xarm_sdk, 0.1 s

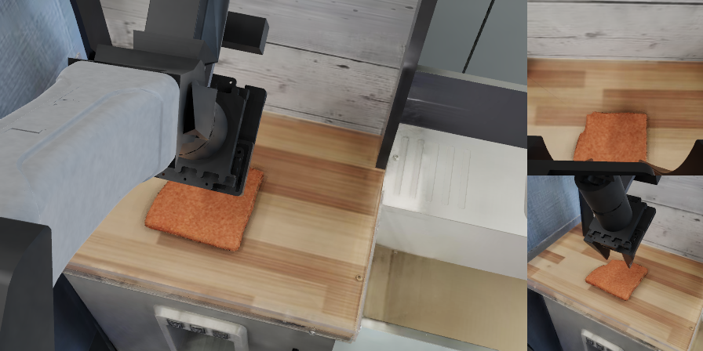R 293 16 63, 49 1 -87, 0 -100 0, 50. Camera -8 -124 610, 50 13 -85, 26 -97 0
arm.set_servo_cartesian([292.5, 16.4, 62.6, -179.7, -29.1, 0.0])
arm.set_gripper_position(574)

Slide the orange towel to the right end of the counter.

arm.set_servo_cartesian([289.5, 16.7, 61.4, -179.7, -28.9, -0.3])
